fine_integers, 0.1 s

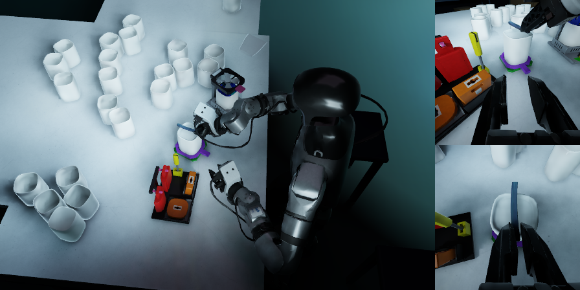R 371 -43 119, 75 -1 -66, -3 -100 -1, 9. L 267 66 104, 80 -54 -26, -56 -83 0, 27. Camera 58 608 1090, 20 -53 -83, -94 -35 0
37090,-4262,11860,28576,-416,12969,933,26655,6594,10356,21448,-6625,16439,2652

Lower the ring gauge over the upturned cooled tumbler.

37095,-4241,11599,28617,-356,13025,0,26676,6609,10371,21446,-6626,16438,2727
